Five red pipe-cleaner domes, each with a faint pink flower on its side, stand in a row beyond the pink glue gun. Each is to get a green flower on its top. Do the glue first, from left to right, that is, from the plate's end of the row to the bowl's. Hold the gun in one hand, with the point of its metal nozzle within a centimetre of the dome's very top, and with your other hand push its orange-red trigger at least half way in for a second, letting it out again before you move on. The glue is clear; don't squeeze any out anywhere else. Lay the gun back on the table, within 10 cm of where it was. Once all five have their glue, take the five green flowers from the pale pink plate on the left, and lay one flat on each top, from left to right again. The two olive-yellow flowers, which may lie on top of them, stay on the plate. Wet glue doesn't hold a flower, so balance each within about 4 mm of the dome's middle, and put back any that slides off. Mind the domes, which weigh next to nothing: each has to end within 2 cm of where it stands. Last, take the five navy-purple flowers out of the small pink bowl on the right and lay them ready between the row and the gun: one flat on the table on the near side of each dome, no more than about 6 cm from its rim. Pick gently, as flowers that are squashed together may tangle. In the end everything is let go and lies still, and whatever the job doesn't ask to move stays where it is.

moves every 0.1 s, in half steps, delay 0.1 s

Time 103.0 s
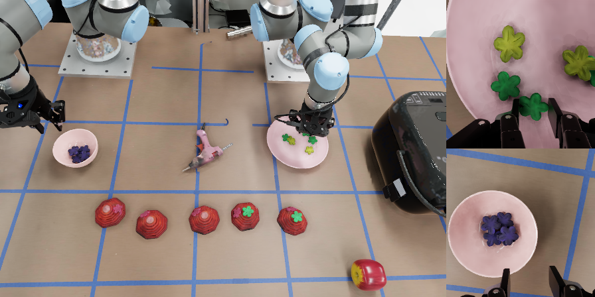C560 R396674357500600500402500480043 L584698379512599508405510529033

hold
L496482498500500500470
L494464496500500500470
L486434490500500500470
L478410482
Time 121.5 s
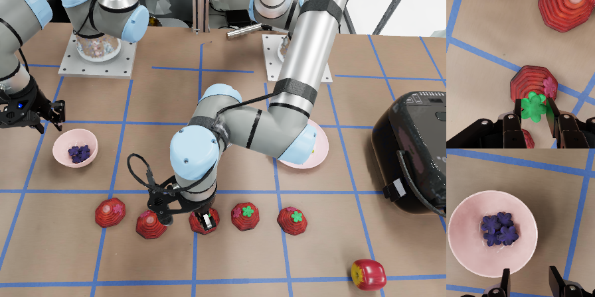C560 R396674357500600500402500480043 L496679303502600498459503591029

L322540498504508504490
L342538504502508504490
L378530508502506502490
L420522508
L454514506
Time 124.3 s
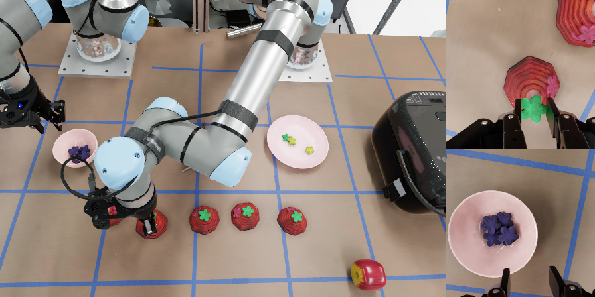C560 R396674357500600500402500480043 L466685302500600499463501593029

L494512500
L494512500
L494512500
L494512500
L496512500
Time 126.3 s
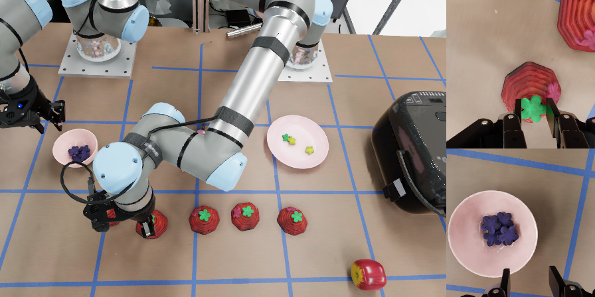C560 R396674357500600500402500480043 L465689302500600500463500593029

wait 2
L500498500500500500515
L500498500500500500515
L502480500500500500515
L504462502500500500515
L508448506500500500511
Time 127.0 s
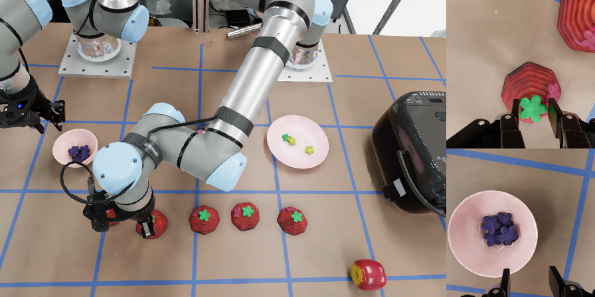C560 R396674357500600500402500480043 L465689302500600500463500593039

L514436508
L512448508
L512462506
L508480504
L506488502
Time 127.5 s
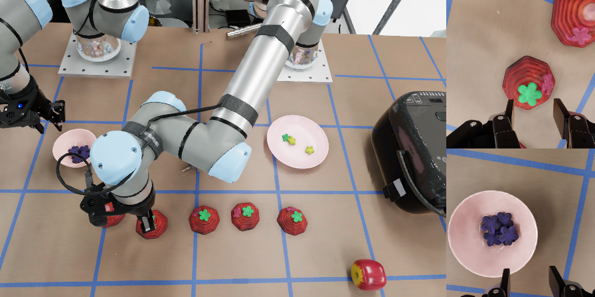C560 R396674357500600500402500480043 L466681303500600500463500593044

L504494500
L504496500
L504498500
hold
hold
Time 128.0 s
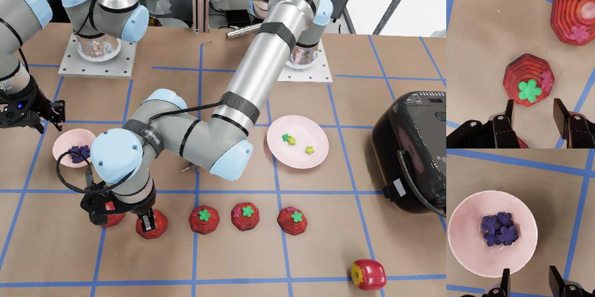C560 R396674357500600500402500480043 L467680303500600500463500593044

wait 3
L504500500
L518498500500504500500
L542496498500510500500
L572492498500516500500
L604490500500522500500
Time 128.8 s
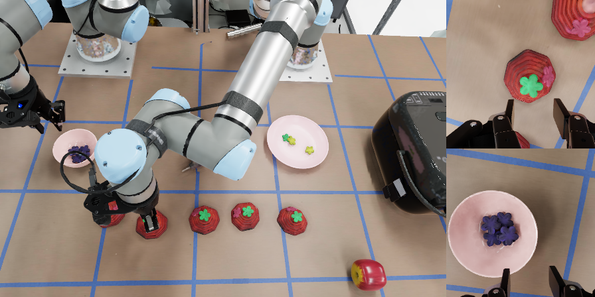C560 R396674357500600500402500480043 L469680303500600500465500594044

L634488506500528500500
L660486516500534502500
L684486528500540502500
L702488544502544502500
L716492562502548502500
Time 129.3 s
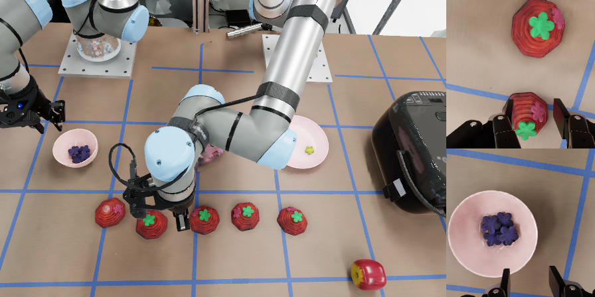C560 R396674357500600500402500480043 L490678304500600500480500598044

L722496582502552502500
L726502602500554502500
L722508622500556502500
L714514640500556502500
L702520656500558502500
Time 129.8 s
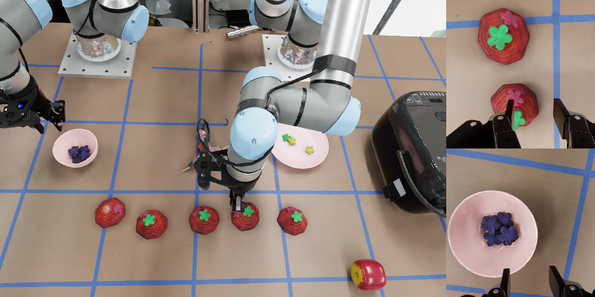C560 R396674357500600500402500480043 L524678317499600501507499600044

L688526668500556502500
L670532678500556502500
L650538682500554502500
L628540680500550502500
L606542674498548502500
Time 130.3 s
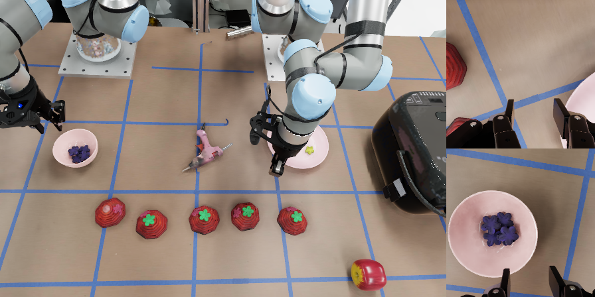C560 R396674357500600500402500480043 L552681342499600501535499594044

L586542664498542502500
L568540648498538502500
L552538628500532502500
L538532602500526502500
L526524574500518502500
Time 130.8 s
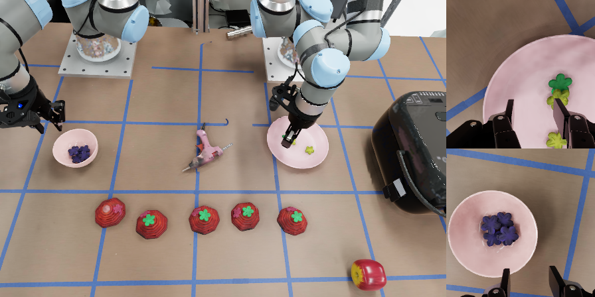C560 R396674357500600500402500480043 L565687366498600501555500584044

L516514546500512502500
L508508526500506500500
L504504512
L502502506
hold
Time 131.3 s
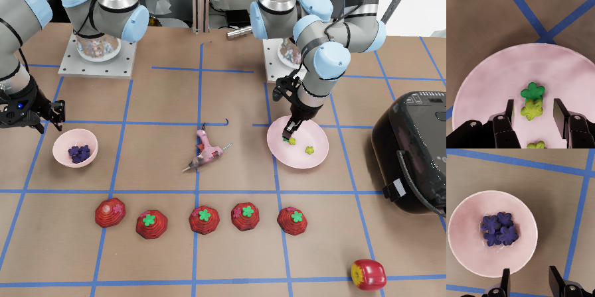C560 R396674357500600500402500480043 L567690373498600502560500580044

hold
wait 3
L500506498500500500493
L500512500500500500493
L500516500500500502493
L498520502
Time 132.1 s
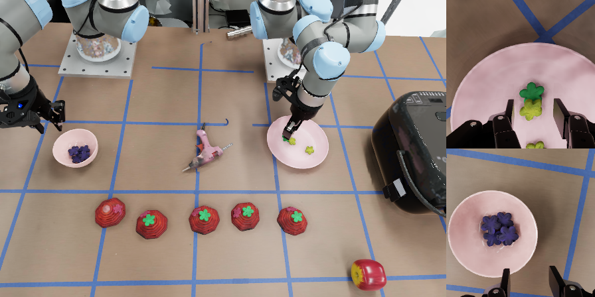C560 R396674357500600500402500480043 L568690373498600501560500580041

L498520502
L498520500
L498518500
L498518500
L498516500
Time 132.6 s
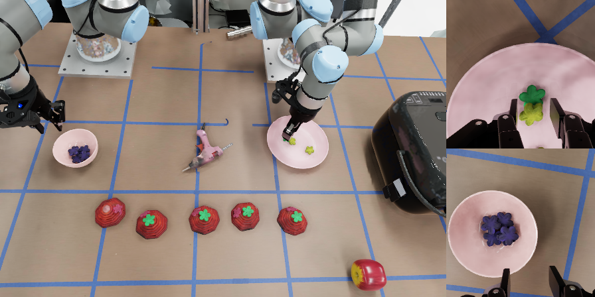C560 R396674357500600500402500480043 L568693373497600501560501580037

L498514502
L498514502
L498512502
L498512500
L498510500
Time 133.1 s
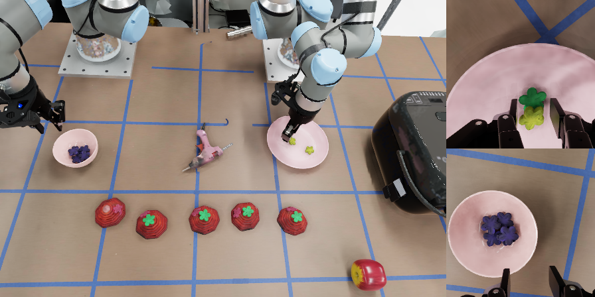C560 R396674357500600500402500480043 L568695373497600501560501580037

L498508500
L498508500
L498508500
L498508500
L498510502
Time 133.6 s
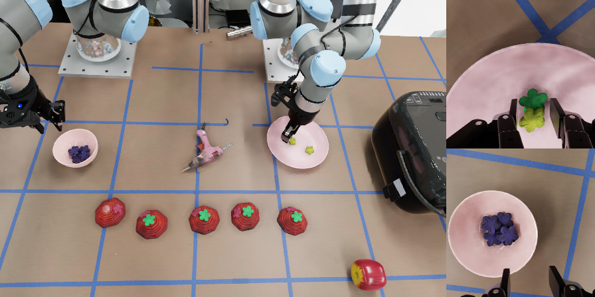C560 R396674357500600500402500480043 L568696373497600501560501580037

L498510502
L498510502
L498510500
L498508500
L498506500
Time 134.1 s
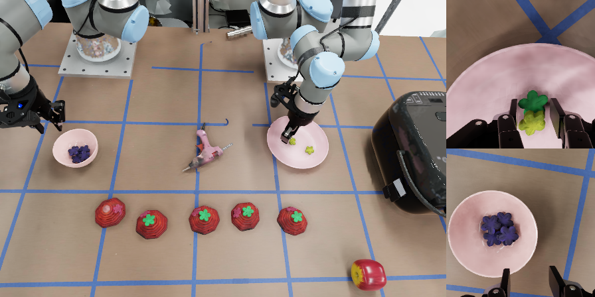C560 R396674357500600500402500480043 L568698373497600501560501580037

hold
hold
hold
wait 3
L500498500500500500463
L500498500500500500463
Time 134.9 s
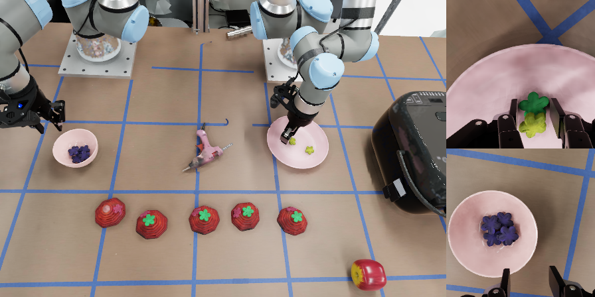C560 R396674357500600500402500480043 L567698373497600501560501580037

L500498500500500500463
hold
L500480500500500500470
L500462498500500500470
L496434494500500500470
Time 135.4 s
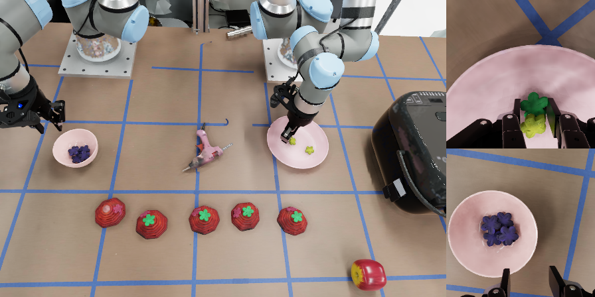C560 R396674357500600500402500480043 L567698373497600502560500580030

L490410490
L486406488
L482408488
L486432490
L490454494
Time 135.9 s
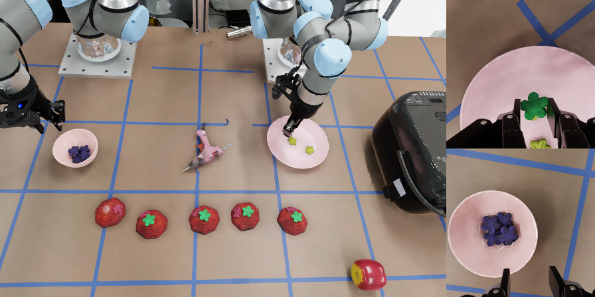C560 R396674357500600500402500480043 L566686372497600502560500580030

L494474496
L496488498
L498494498
hold
hold
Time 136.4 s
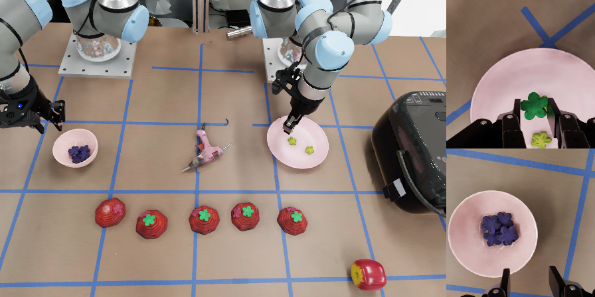C560 R396674357500600500402500480043 L565681372497600502560500580030

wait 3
L500500496
L494496484500496498490
L488488464500492498490
L476480440500486498490
L464474414500480498490
L448468390502476498490
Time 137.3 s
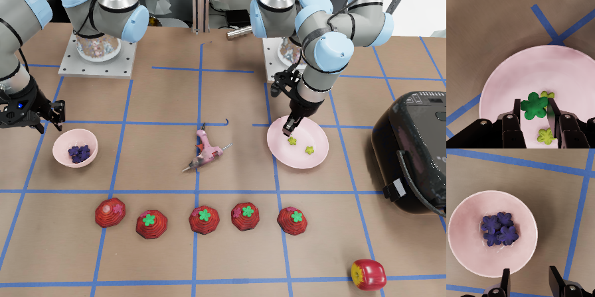C560 R396674357500600500402500480043 L563679366497600501557500582030

L432464368502470498490
L412462350502466498490
L390462336502460498490
L366466328502458498490
L342472324500454498490
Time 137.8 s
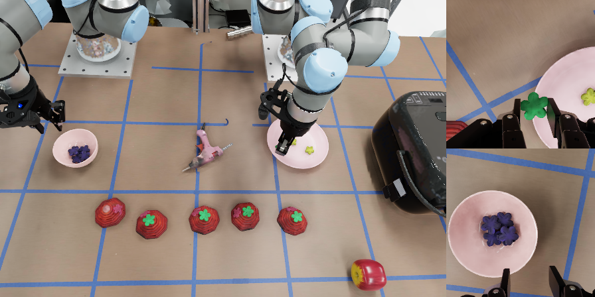C560 R396674357500600500402500480043 L552674347498600502544499590030

L318480326500452498490
L296488332500450498490
L338494376500460498490
L324502386500460498490
L308510398500458498490
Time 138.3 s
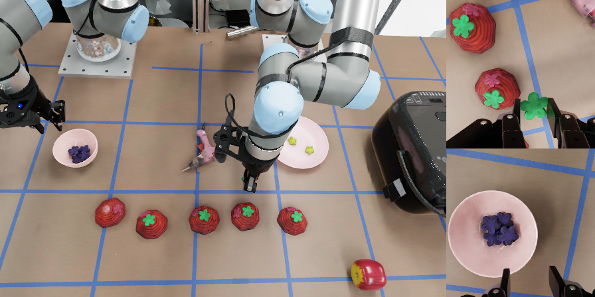C560 R396674357500600500402500480043 L526671322498600501521499598031

L280518402500454498490
L254526412500452498490
L306524438500462498490
L300530454500462498490
L296536470500462498490
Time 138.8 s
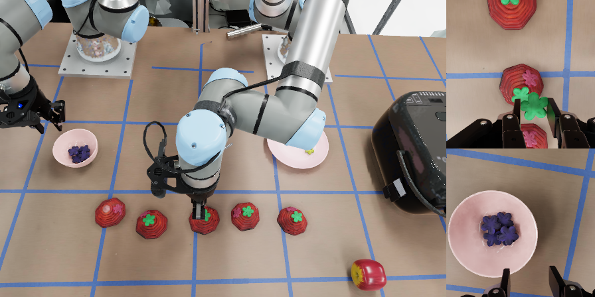C560 R396674357500600500402500480043 L495673308499600501498499600031

L282544482500460498490
L276550496500460498490
L282552508500462498490
L298552520500464500490
L320550528500468500490
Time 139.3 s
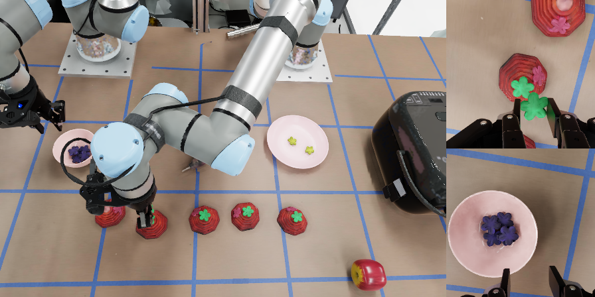C560 R396674357500600500402500480043 L463679305500600500478500598031

L348544532500472500490
L380538530500478500490
L414528524500484500490
L446520516500490498490
L470512510500494498490
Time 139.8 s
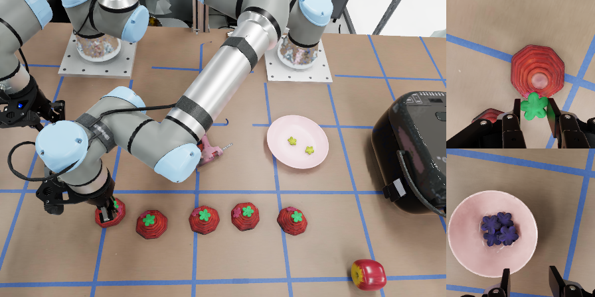C560 R396674357500600500402500480043 L440685309499600500465500594031

L486508506
L494506502
L498504502
L500504500
hold
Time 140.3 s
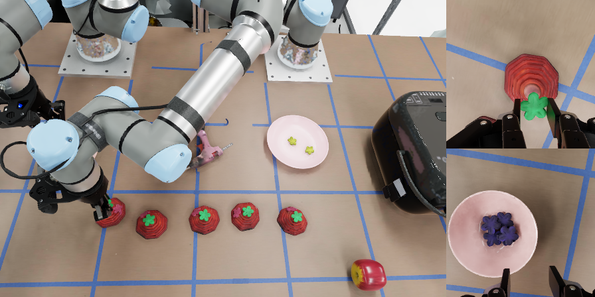C560 R396674357500600500402500480043 L439685310500600500463500593031

hold
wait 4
L498502498502500502490
L496504498506500504490
L494506498506500506490
L494506496508500506490
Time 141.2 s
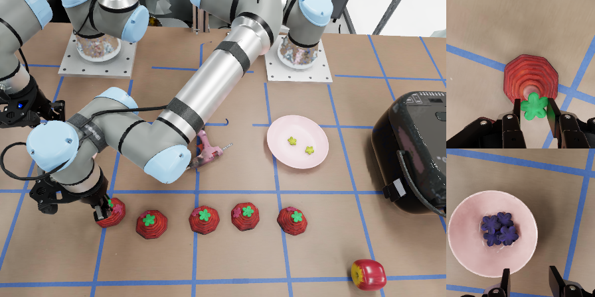C560 R396674357500600500402500480043 L438686310500600501463499593031

L494506496508500506490
L494506496506500506490
L494506496506500506490
L496506496506500506490
L496506496506500504490
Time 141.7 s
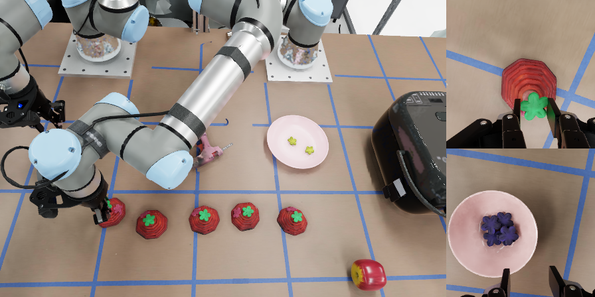C560 R396674357500600500402500480043 L437687310497600504464495593031

L498506498
L498506498
L498508498
L498508498
L500508498
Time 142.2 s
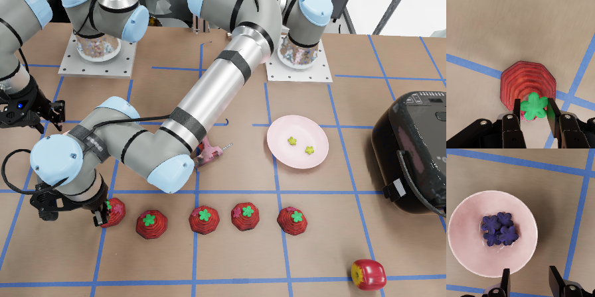C560 R396674357500600500402500480043 L437688309495600507464492593031

L500508498
L500508498
L500506498
L500504498
hold
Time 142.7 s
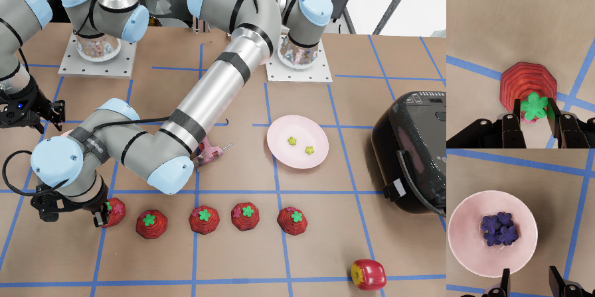C560 R396674357500600500402500480043 L437689309495600507464492593031

hold
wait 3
L500500500500500502514
L500500500500500502514
L502482500500500500514
L502460502500500500514
